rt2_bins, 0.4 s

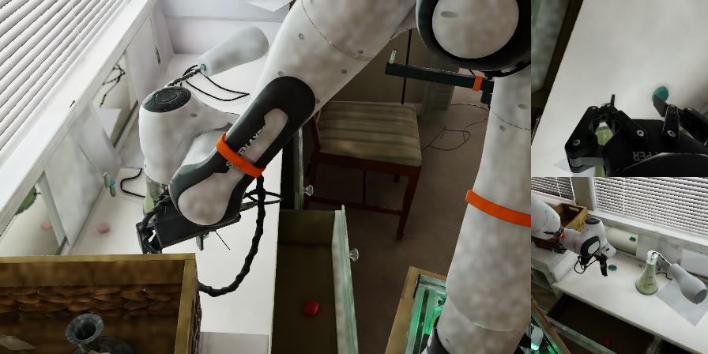R 516 5 97, 8 -4 -100, 63 78 2, 75. Camera 117 539 785, 31 -72 -62, -92 -39 0

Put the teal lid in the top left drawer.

0 154 148 128 127 127 105 40
